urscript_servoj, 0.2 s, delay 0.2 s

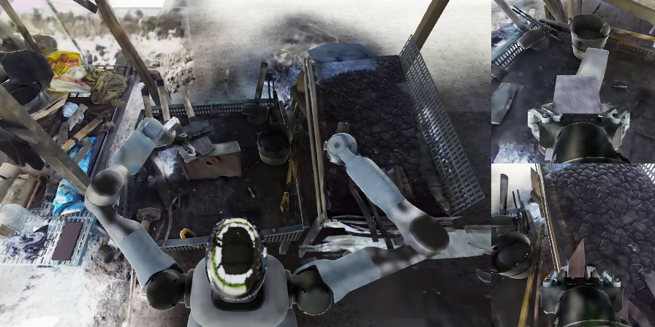R joints -103 -28 84 98 152 -37 63, 596 -402 851, 58 -21 -79, -27 -96 6, 40. L joints 126 50 -78 -59 -77 22 54, 679 222 733, 29 -52 -81, -88 -48 0, 100. Camera -143 -20 1816, 56 0 -83, 1 -100 0
servoj([-1.7991, -0.4805, 1.4647, 1.7161, 2.6607, -0.6524, 1.1034]) # right
rq_move(157) # right
servoj([2.1926, 0.8714, -1.3684, -1.0375, -1.3356, 0.3761, 0.9473]) # left
rq_move(8) # left

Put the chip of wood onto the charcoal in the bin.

servoj([-1.7832, -0.4562, 1.4126, 1.6338, 2.6231, -0.6659, 1.0615]) # right
rq_move(255) # right
servoj([2.1787, 0.8814, -1.3351, -1.0393, -1.3620, 0.3626, 0.9425]) # left
rq_move(110) # left
